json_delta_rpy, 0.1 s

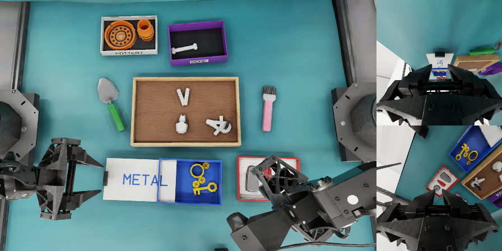R -164 -173 141, -3 0 -100, 81 58 -2, 19. L -123 202 86, -4 -50 -87, 100 -6 -1, 47. Camera -128 -3 673, 20 0 -98, -2 -100 0

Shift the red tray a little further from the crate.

{"right": {"position": {"x": -2.3, "y": -1.4, "z": -0.1}, "rotation": {"roll": 0.0, "pitch": 0.2, "yaw": -4.1}, "grip": 0.27}}
